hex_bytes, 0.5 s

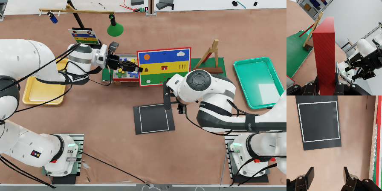R 154 822 243, -1 100 10, -1 -10 100, 61. L -40 780 412, 96 21 -17, 4 -74 -67, 29. Camera 1042, -3 95 32, 100 3 0

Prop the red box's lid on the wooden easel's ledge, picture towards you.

7F27FD80081C7FF7F74F69AE891AFA8BD759B6BFFE
